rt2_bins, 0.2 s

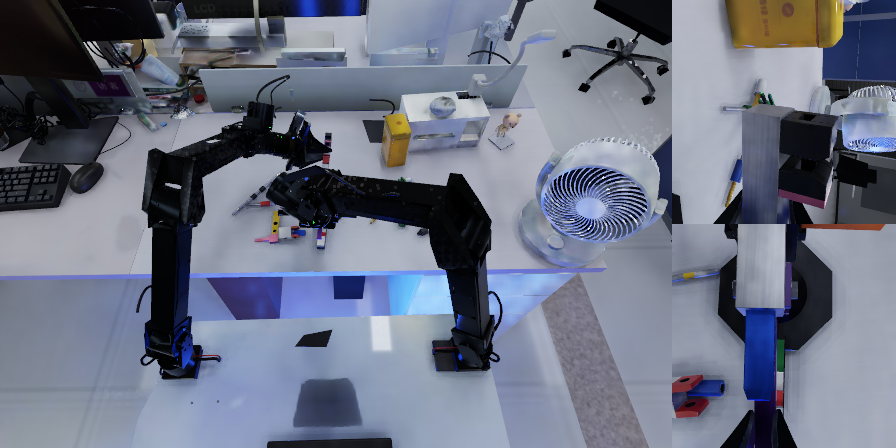R 301 7 105, 52 -6 -85, -10 -99 1, 10. L 474 -9 134, 9 -93 -37, -3 -37 93, 21. Camera -195 -25 835, 54 0 -84, -3 -100 -1

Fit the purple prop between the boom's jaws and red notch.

0 128 128 126 128 115 127 255 128 128 126 129 135 128 201
